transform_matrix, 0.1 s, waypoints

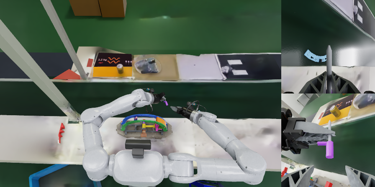R 406 -216 303, 58 69 -43, 35 -69 -64, 39. L 474 -163 284, 35 -69 -64, 11 -65 76, 5. Camera -124 -32 1317, 53 4 -85, 3 -100 -2
right matrix: 0.735 0.346 0.583 0.406 -0.226 -0.686 0.692 -0.216 0.639 -0.640 -0.426 0.303; gripper: 0.039
left matrix: 0.932 0.111 0.346 0.474 0.332 -0.645 -0.688 -0.163 0.147 0.756 -0.638 0.284; gripper: 0.005

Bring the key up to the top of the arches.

right matrix: 0.729 0.353 0.586 0.408 -0.221 -0.690 0.689 -0.212 0.648 -0.632 -0.425 0.301; gripper: 0.029
left matrix: 0.932 0.111 0.344 0.474 0.331 -0.646 -0.688 -0.163 0.146 0.755 -0.639 0.284; gripper: 0.000
